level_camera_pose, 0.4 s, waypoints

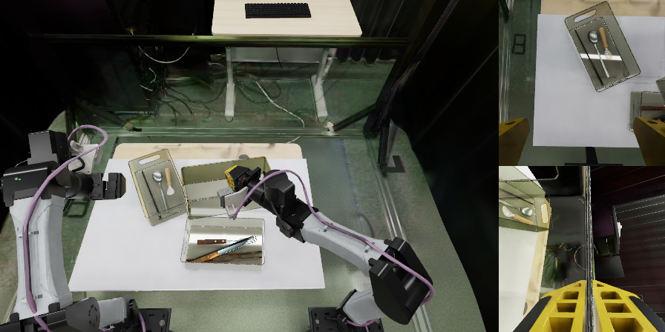R -40 678 446, -76 16 63, 0 -97 24, 3. L -367 640 375, -1 88 48, 100 -2 5, 94. Camera 959, 2 82 57, 100 -3 0
R490669362424516563500403524003 L408660344499588548600498505094

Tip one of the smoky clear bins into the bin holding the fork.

R495676376429542557503422562000
